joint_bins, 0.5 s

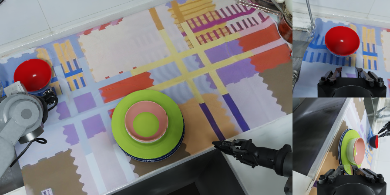R joints -6 -19 -84 123 -39 7 20, 308 -276 109, 65 54 -53, 41 34 85, 20. L joints -4 -52 48 -86 -119 25 -55, 646 130 97, 57 -10 -81, 7 -98 17, 35. Camera 132 12 1004, 39 -16 -90, -39 -92 0

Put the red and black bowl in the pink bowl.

128 128 128 128 128 128 128 57 116 126 135 157 126 135 143 100
